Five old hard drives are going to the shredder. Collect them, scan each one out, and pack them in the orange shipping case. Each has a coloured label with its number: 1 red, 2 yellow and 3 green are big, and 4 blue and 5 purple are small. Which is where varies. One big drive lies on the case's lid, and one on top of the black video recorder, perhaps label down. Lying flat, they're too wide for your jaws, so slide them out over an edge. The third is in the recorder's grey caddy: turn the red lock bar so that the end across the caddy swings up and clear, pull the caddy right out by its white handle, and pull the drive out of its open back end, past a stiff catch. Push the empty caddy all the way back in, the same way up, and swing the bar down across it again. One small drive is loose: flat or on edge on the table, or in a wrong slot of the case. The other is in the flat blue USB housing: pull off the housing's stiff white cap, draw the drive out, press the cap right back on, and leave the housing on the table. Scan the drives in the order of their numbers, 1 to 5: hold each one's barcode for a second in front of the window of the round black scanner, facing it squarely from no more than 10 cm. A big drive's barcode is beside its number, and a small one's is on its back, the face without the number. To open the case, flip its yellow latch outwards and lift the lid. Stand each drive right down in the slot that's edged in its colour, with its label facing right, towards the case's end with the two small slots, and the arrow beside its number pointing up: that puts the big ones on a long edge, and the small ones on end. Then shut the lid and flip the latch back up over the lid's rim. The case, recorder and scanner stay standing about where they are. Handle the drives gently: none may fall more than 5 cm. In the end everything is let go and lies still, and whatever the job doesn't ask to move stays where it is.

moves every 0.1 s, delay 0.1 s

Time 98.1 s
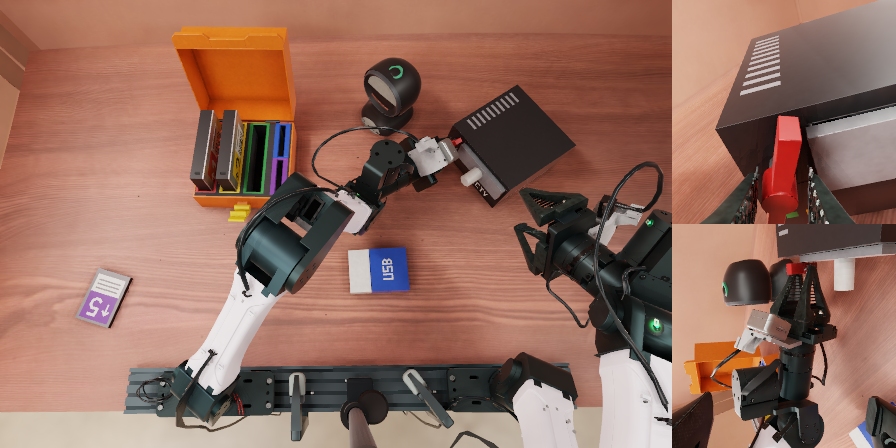C572 R568646295461551577523586454072 L555683343583516554548528417044

hold
L500498499503500501500
L500498499503500501500
L491497496504500502500
L482495493505500503500
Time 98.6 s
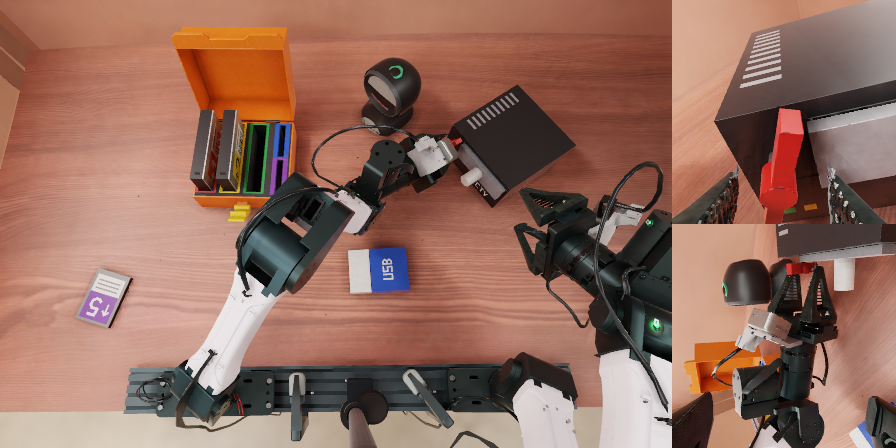C572 R568646295461551577523586454072 L555683342583516554549528417045

L473494485504501503506
L469483482504501502506
L474472485496502495500
L482471485486503490500
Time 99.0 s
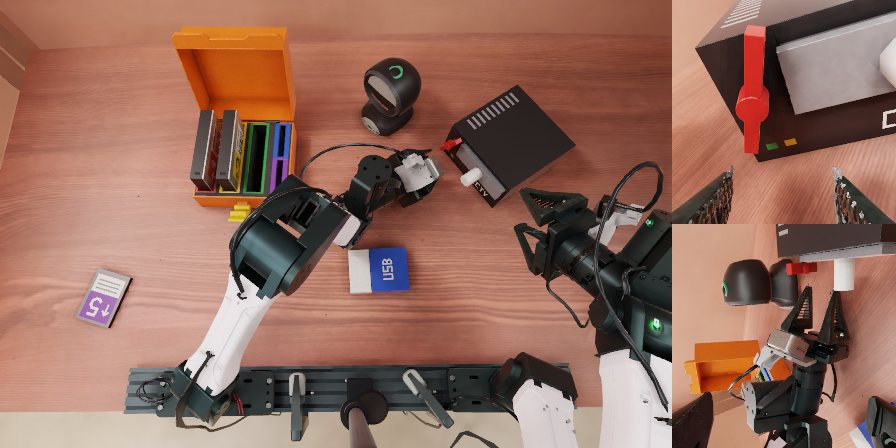C572 R568646295461551577523586454072 L546688336581522554548528417050

L499475483471505482500
L511480481459507477500
L515482480450507474500
L516479480446506472500
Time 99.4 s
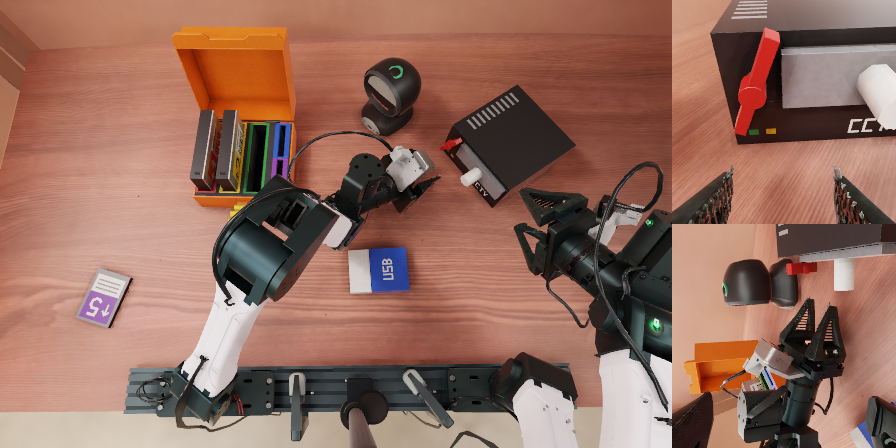C572 R568646295461551577523586454072 L547688330586527544548490413050

L517474481445506470500
L516474481444506470500
L515478480442507470500
L514485479441507472500
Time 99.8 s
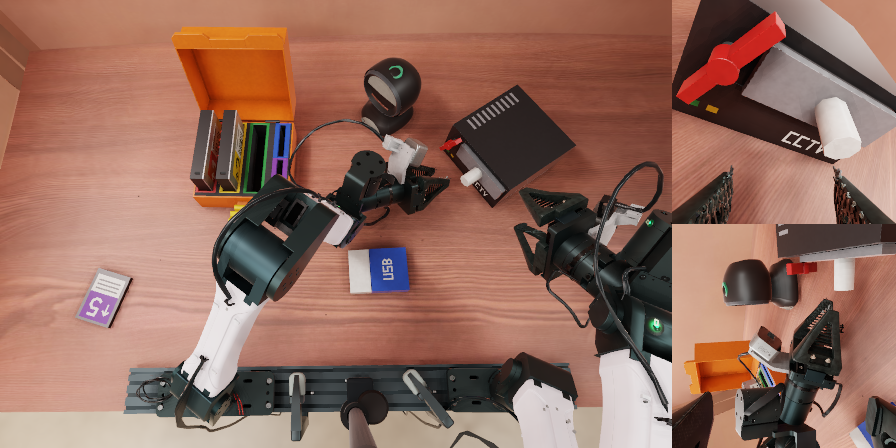C572 R568646295461551577523586454072 L551682326594518530534435432050

L513495478439508474500
L511502477437509476500
L509502481447509481500
L509501484457508486500
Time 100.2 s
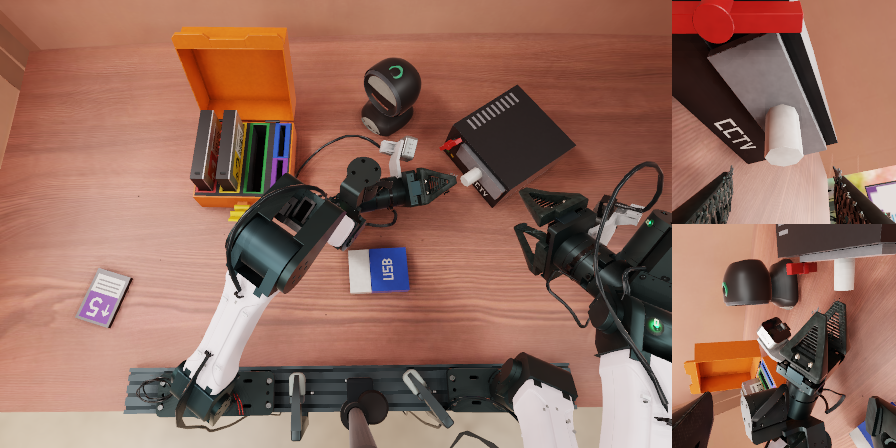C572 R568646295461551577523586454072 L553681322598504520509403477050

L507498488473507492500
L506496492484505495500
L504496495492504497500
L504496496497504498500
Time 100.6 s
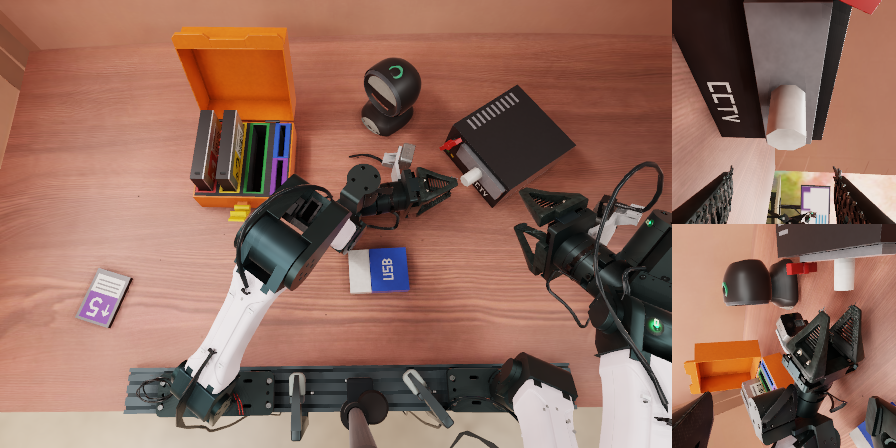C572 R568646295461551577523586454072 L554682320598502517502400499050

L504497495499504499500
L504498495500504499500
L503499496500503499500
L502499497
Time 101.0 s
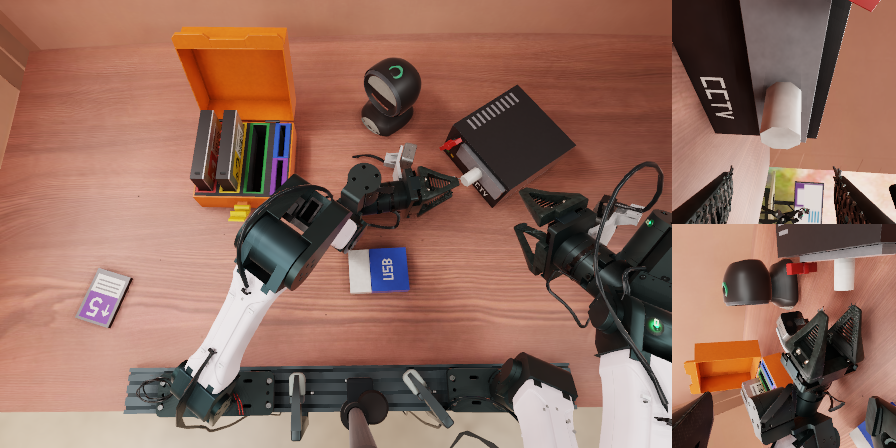C572 R568646295461551577523586454072 L555681320599501515501400500050

hold
hold
hold
hold
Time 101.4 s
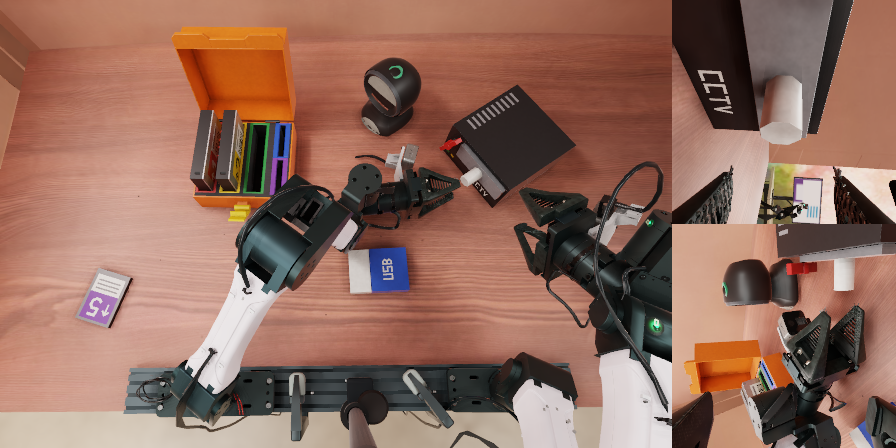C572 R568646295461551577523586454072 L555681319599501514501400500050

hold
L503500503501498500500
L506500505
L512502509501496499500
L515505512500495500500
L511507511499494500500
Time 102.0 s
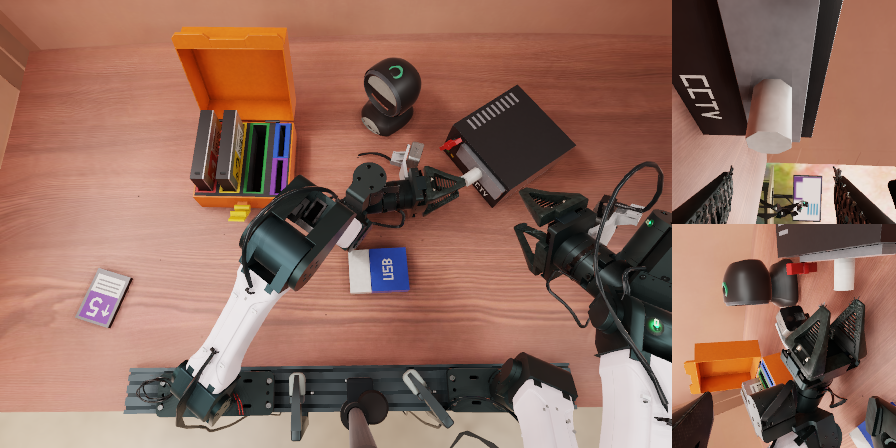C572 R568646295461551577523586454072 L559680320599499513499400498050

L509505512498494501500
L507504514498495501500
L508502514499496500500
L507503512499496500500
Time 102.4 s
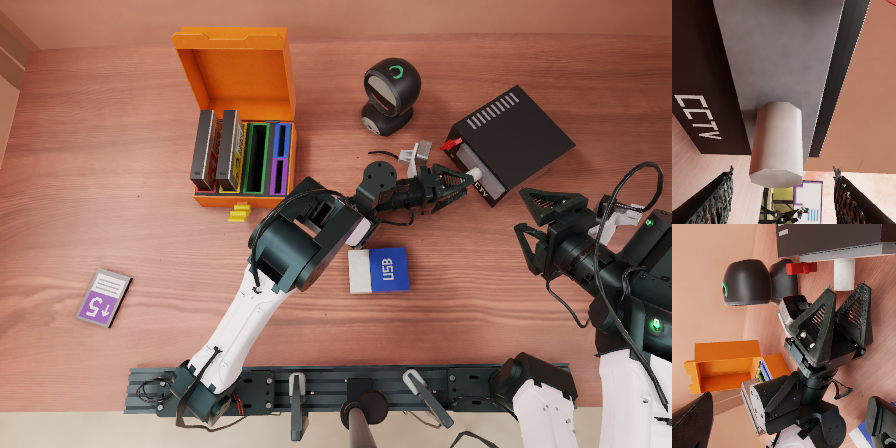C572 R568646295461551577523586454072 L562680322599498515499400498050

L506505510498496501500
L505504509498497501500
L506502510499497501500
L505501509499497500500
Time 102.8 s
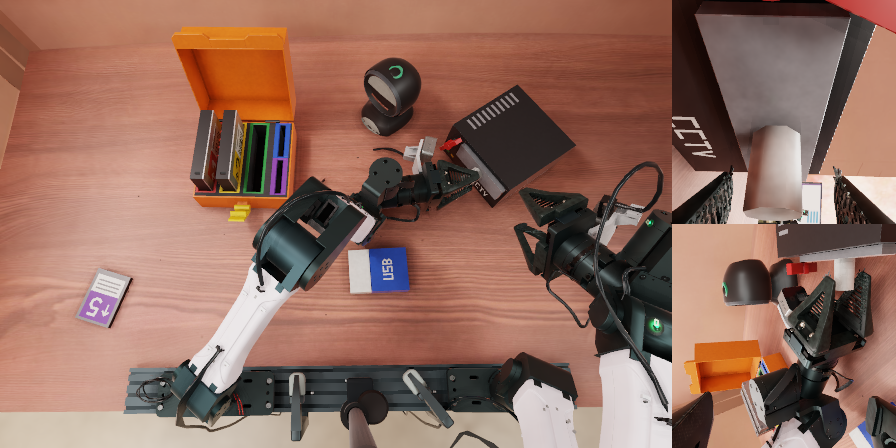C572 R568646295461551577523586454072 L565681324599498515499400498050

L503502507499497501500
L500504505499497501500
L499505505499497501500
L499504505499497501500
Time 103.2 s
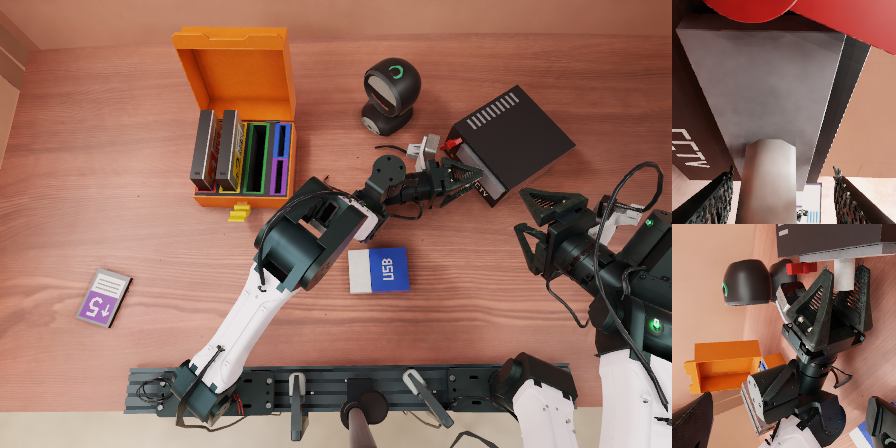C572 R568646295461551577523586454072 L566680325599498514498400498050

L499504505499497501500
L499503505499497501500
L499502504
L499501502
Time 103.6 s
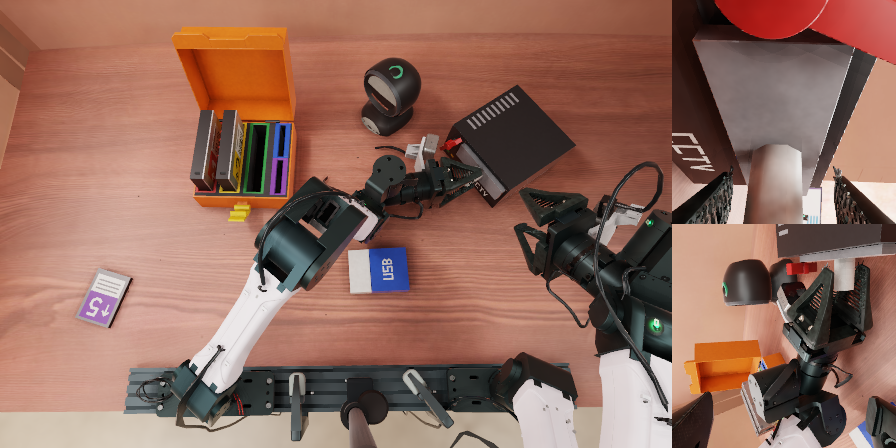C572 R568646295461551577523586454072 L565681326599499517499400499050

hold
hold
hold
hold
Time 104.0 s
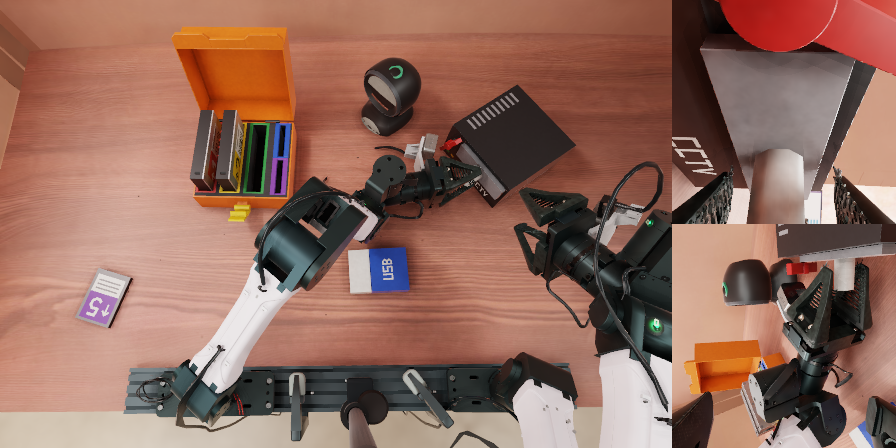C572 R568646295461551577523586454072 L565681326598499517499400499050

L500500500500500500460
L500500500501500500460
L500500500501500500472
L500500500501500500480
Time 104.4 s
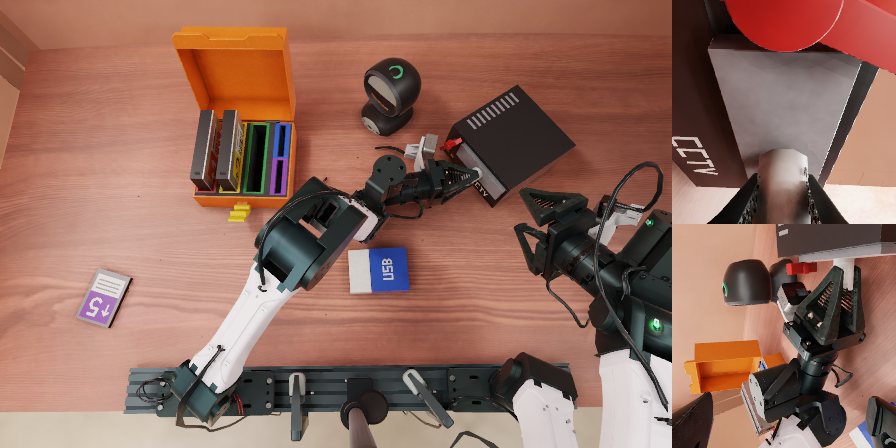C572 R568646295461551577523586454072 L565681326598499517499400499022

L500500500501500500480
L500500500501500500480
L492499497
L484498495
L474499487
L468497481
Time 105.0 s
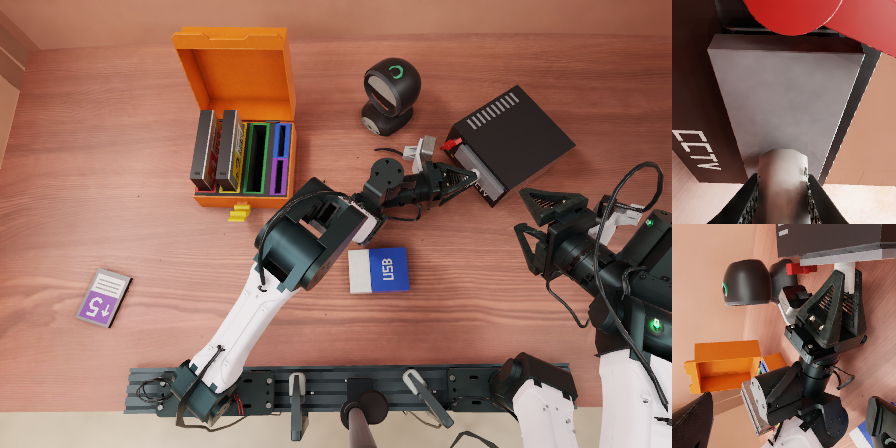C572 R568646295461551577523586454072 L563682324598498519498400498022

L463497478
L461497477
L461496476
L461495476
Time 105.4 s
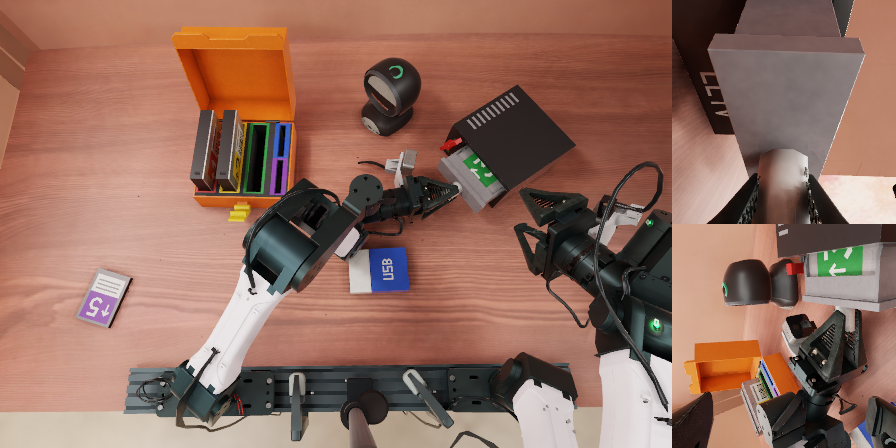C572 R568646295461551577523586454072 L553682316598498520499400498022

L462491476497502504490
L463487476494502507490
L465482477494502508490
L469481480495502507490
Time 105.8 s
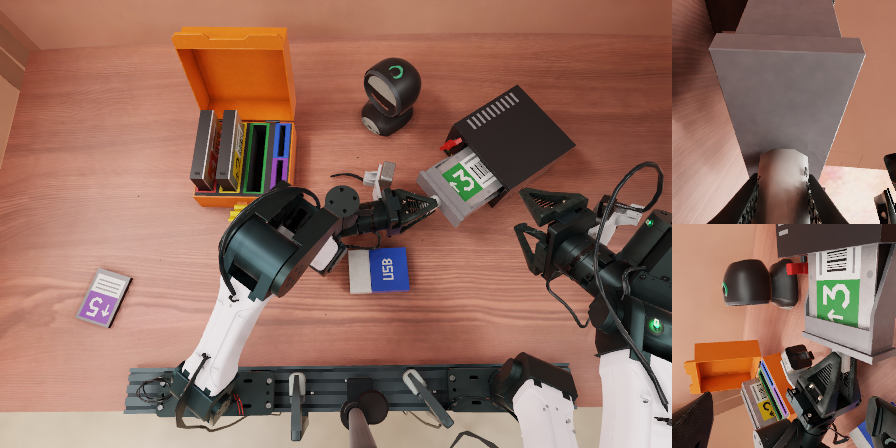C572 R568646295461551577523586454072 L542682309598508520507400505022

L476475484498502504490
L480477485498502502490
L482479487
L484481488
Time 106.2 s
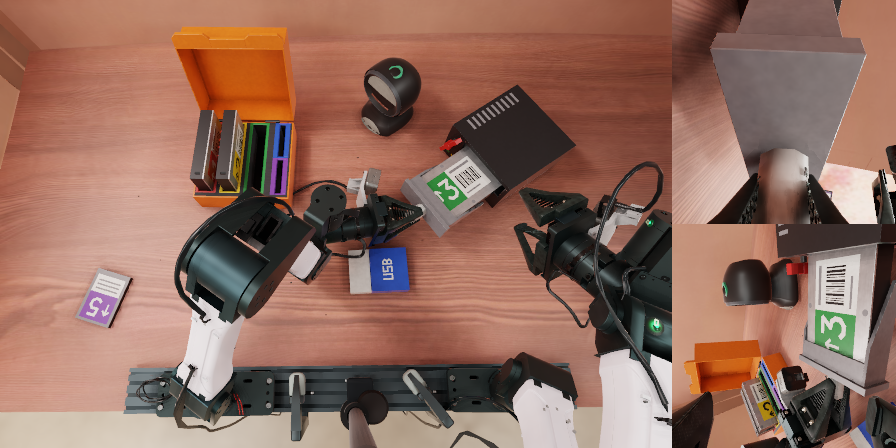C572 R568646295461551577523586454072 L536679305597514520513401509022

L487481490501503499490
L489479491502503498490
L493465495507503495490
L494459497509503493490
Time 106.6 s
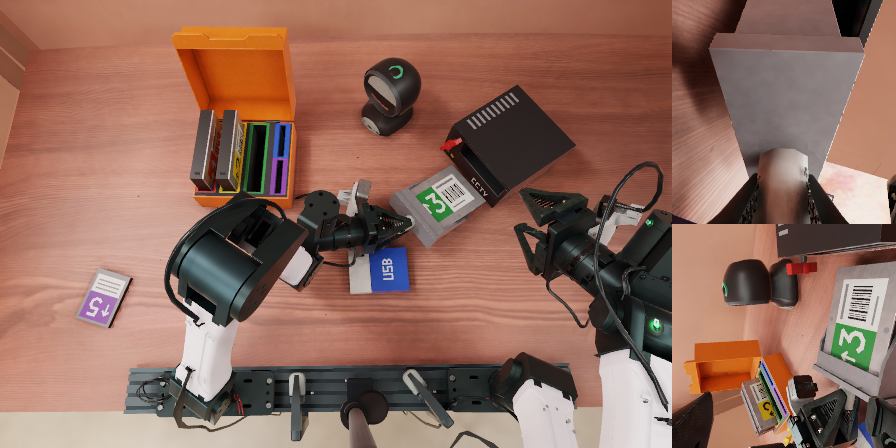C572 R568646295461551577523586454072 L532683302596521519518403517022

L495461496509504493490
L496461496509505493490
L498461497510505493490
L499461498510505493490
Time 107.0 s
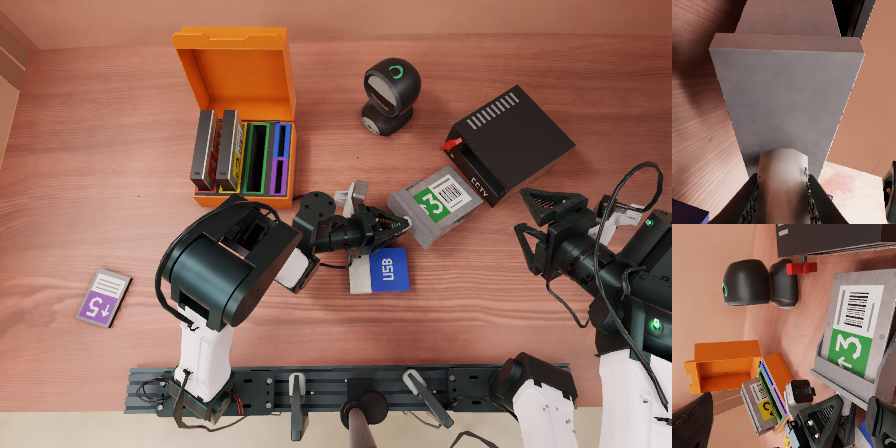C572 R568646295461551577523586454072 L531682301596521519518403517022

L500463498510504493490
L499465498509504493490
L499465498509504493490
L500464499510504493490
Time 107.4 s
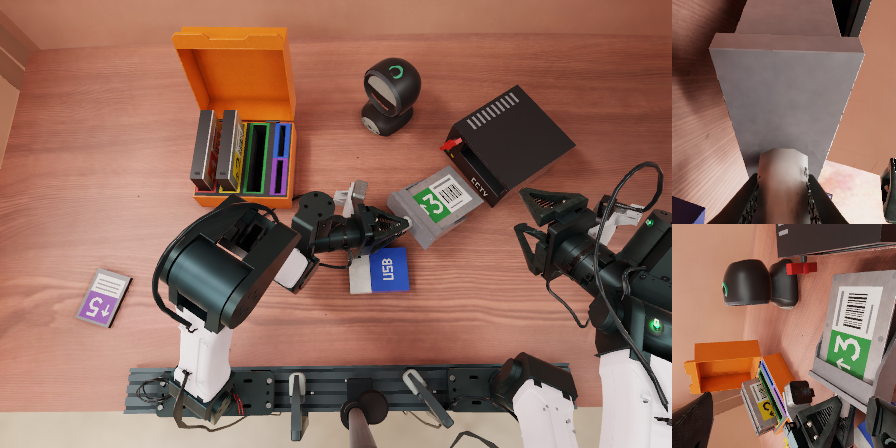C572 R568646295461551577523586454072 L531681301596520519517403517022

L501467500509504494490
L501476500507503495490
L500487500504502497490
L500497500
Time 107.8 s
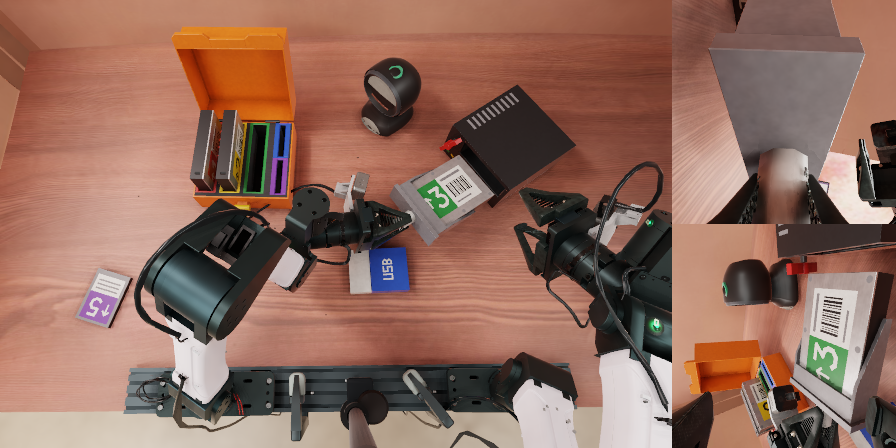C572 R568646295461551577523586454072 L531673300598513516512401508022

hold
hold
hold
L499495504504502503490
L498490506508506505490
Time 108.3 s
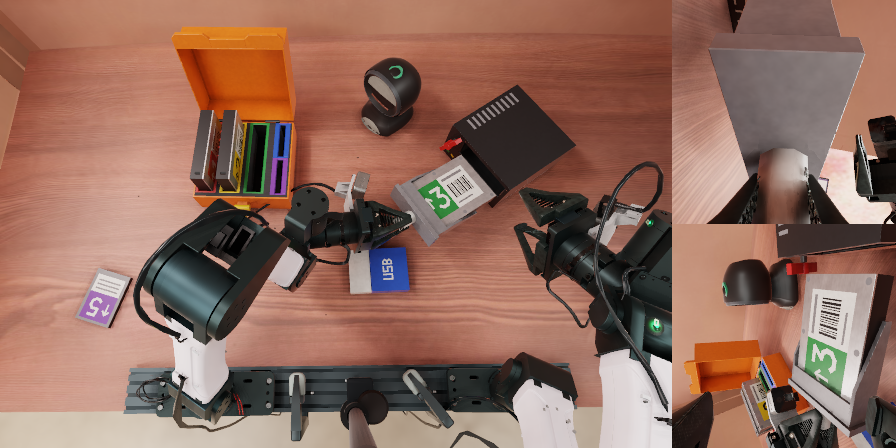C572 R568646295461551577523586454072 L531674300598515516513401510022

L494481505515512507490
L492471504523517508490
R495506500494499504500 L489464499529520509490
R490511499488497509500 L488462495532522508490
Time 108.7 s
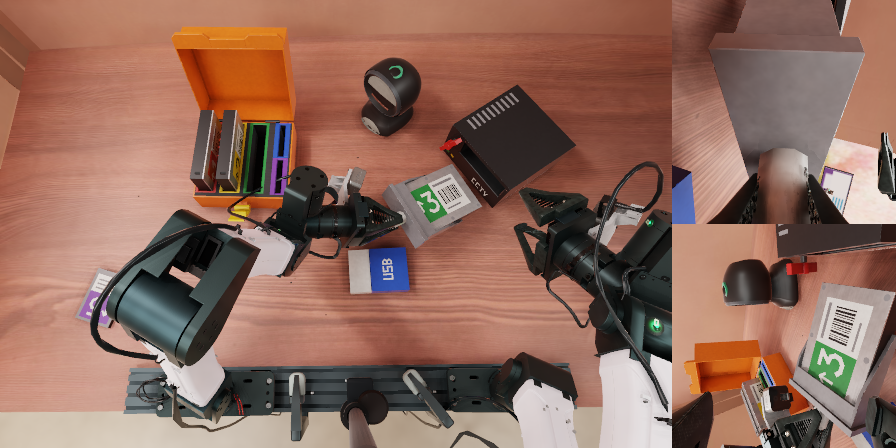C572 R568647295461552576523585453072 L525673300595532506531405506022

R483517497477497516500 L484468487533525508490
R476515496472495520500 L479474482532526508490
R472511495468496522500 L474476478533529504490
R471510493466497522500 L471473480535532500490
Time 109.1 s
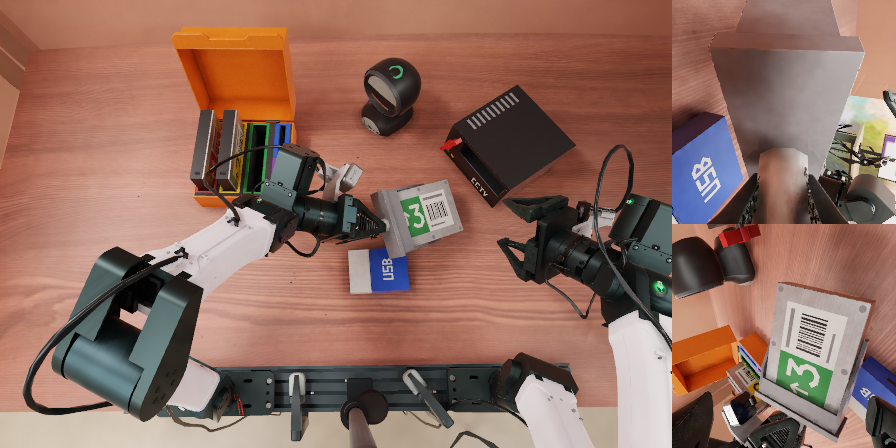C572 R563656292447567552509566425072 L515669292587549492547413483022

R472505493465498521500 L470472483536532494490
R472505492463499521500 L471472484536533488490
R475501492463501518500 L472479486535531482490
R476498492463502516500 L474484486533529477490
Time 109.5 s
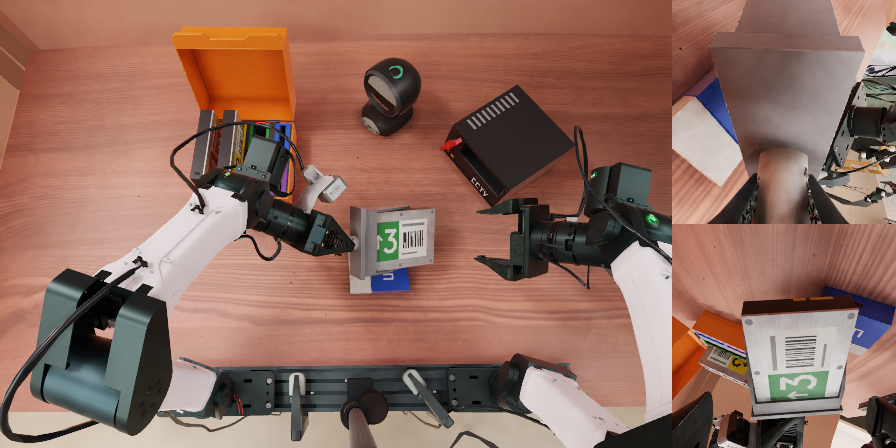C572 R554660288431570519501527404072 L501665284581556480541423451022

R477495493462502514500 L476492488532526474490
R477496494460502514500 L478500489530523471490
R477497495460502512500 L486504492525517473490
R477497497460503510500 L492505492519512476490
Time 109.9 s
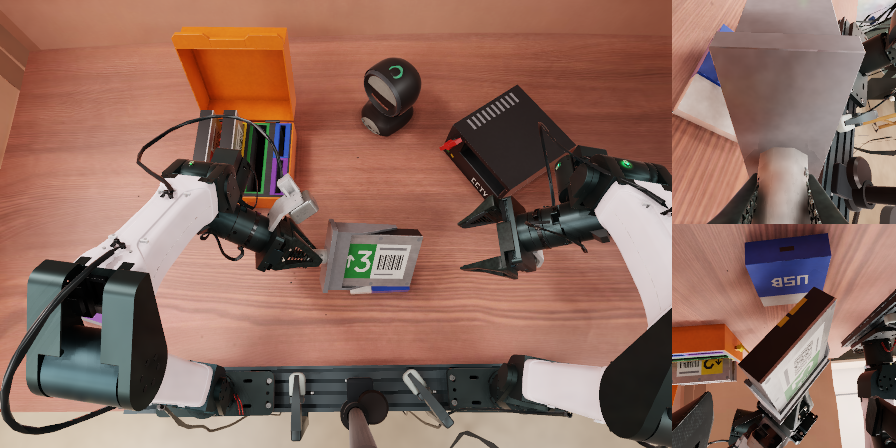C572 R548659284422561487500479402072 L490666280582551475514439422022

R478497498467502507500 L501500492509507481490
R479498499472502505500 L506498492500502485490
R481499499481502503500 L509496495494499488490
R482501499487503502500 L509495495490497489490
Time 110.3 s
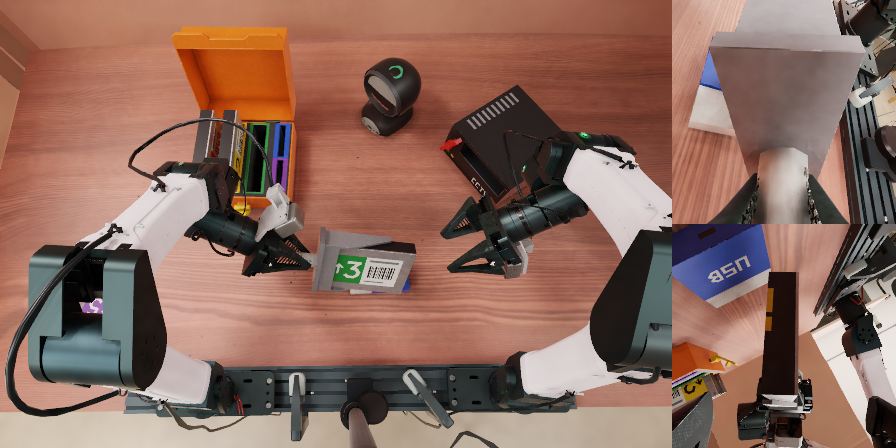C572 R542660283419549469502449414072 L488667279583549474500453412022

R485501498492502501500 L509495495488496490490
R488502498495502501500 L509495496487495490490
R492502498495502501500 L508495498490495491490
R494502497495502501500 L507494499493496492490
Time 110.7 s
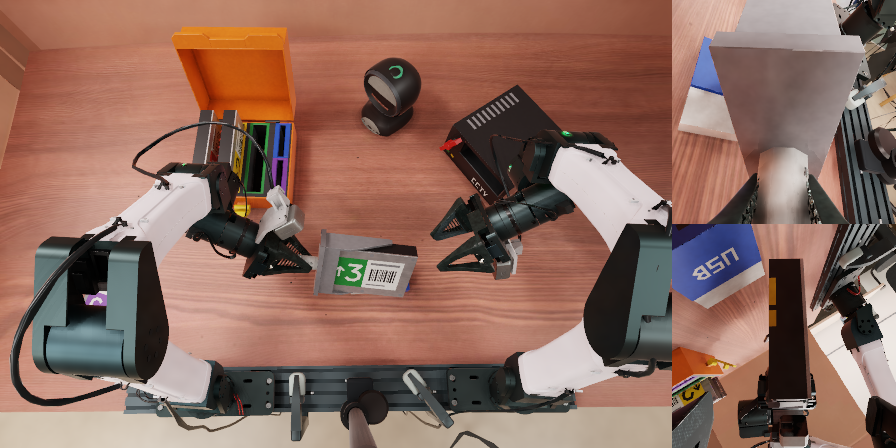C572 R539660284418548469501447415072 L489667278585544472499448415022

R495502496496501501500 L506493501496496494490
R495502495496501500500 L504495501498497496490
R495502495496500500500 L502497501498498498490
R496502495496500501500
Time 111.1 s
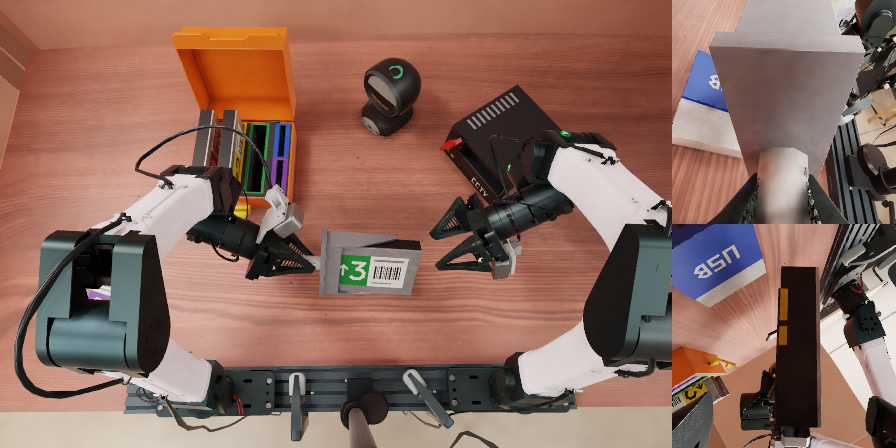C572 R539660284418548468500445416072 L490666278588538474499445416022

R497501497
R498501498
R499501498
hold
